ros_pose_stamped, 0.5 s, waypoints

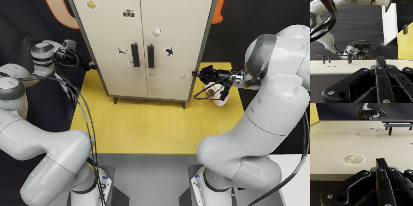R 484 -229 410, 22 98 -3, 1 3 100, 0. L 540 298 411, -48 -88 -3, 1 3 -100, 0. Camera -153 -26 1139, 53 0 -85, -1 -100 -1
right_pose: {position: {x: 0.4838, y: -0.2292, z: 0.4099}, orientation: {x: 0.080, y: 0.714, z: 0.692, w: 0.073}}
right_gripper: {position: 0.0004}
left_pose: {position: {x: 0.5404, y: 0.2976, z: 0.4106}, orientation: {x: -0.175, y: -0.696, z: 0.674, w: 0.174}}
left_gripper: {position: 0.0000}

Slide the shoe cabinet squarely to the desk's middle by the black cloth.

right_pose: {position: {x: 0.5092, y: -0.2413, z: 0.4118}, orientation: {x: 0.088, y: 0.713, z: 0.691, w: 0.084}}
right_gripper: {position: 0.0001}
left_pose: {position: {x: 0.5712, y: 0.2725, z: 0.4124}, orientation: {x: -0.157, y: -0.704, z: 0.676, w: 0.152}}
